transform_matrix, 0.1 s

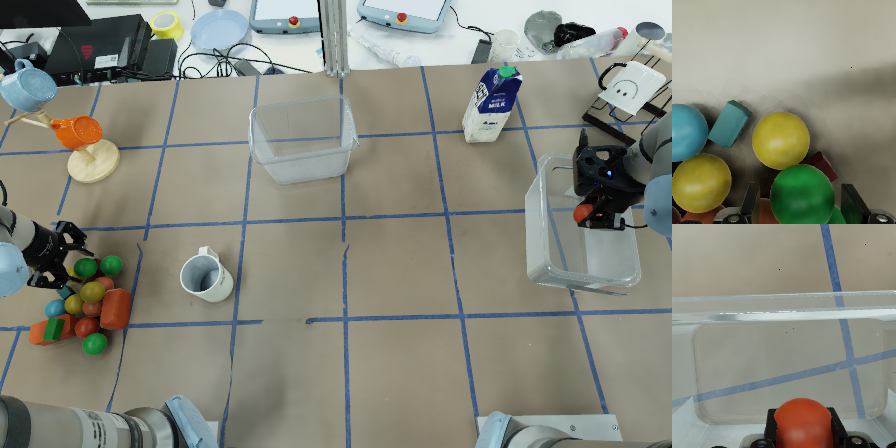R 480 -479 124, 1 -1 -100, 98 -21 1, 35. L 432 576 53, 0 0 -100, 99 -17 0, 58. Camera 176 -21 795, 41 4 -91, -2 -100 -5
right matrix: 0.212 0.977 0.006 0.480 0.977 -0.212 -0.006 -0.479 -0.005 0.007 -1.000 0.124; gripper: 0.035
left matrix: 0.169 0.986 -0.003 0.432 0.986 -0.169 -0.003 0.576 -0.003 -0.003 -1.000 0.053; gripper: 0.058

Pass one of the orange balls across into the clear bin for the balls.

right matrix: 0.212 0.977 0.002 0.478 0.977 -0.212 -0.005 -0.477 -0.005 0.003 -1.000 0.117; gripper: 0.000
left matrix: 0.168 0.986 -0.004 0.432 0.986 -0.168 -0.002 0.576 -0.003 -0.004 -1.000 0.043
